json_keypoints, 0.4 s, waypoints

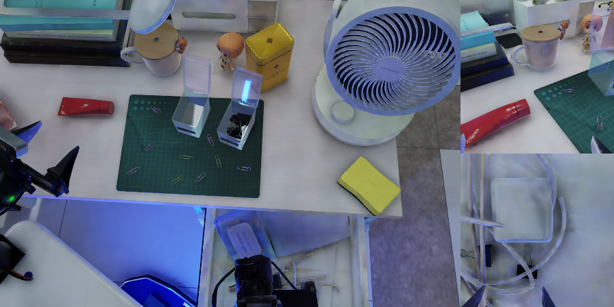R 233 -168 -127, 19 -15 -97, -77 -64 -5, 36. L 233 312 115, 97 6 -24, 5 -100 -2, 88. Camera 219 -117 735, 26 23 -94, 57 -82 -5
{"right": {"points": [210.6, -150.0, -10.1, 254.8, -150.5, -125.2, 211.7, -186.2, -127.9]}, "left": {"points": [116.7, 305.0, 143.2, 235.9, 258.0, 113.4, 230.1, 365.6, 115.8]}}

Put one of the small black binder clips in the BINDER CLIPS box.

{"right": {"points": [208.2, -152.4, -13.8, 251.3, -156.4, -129.2, 207.5, -192.2, -130.5]}, "left": {"points": [116.7, 304.9, 143.3, 235.9, 257.9, 113.6, 230.2, 365.6, 116.0]}}
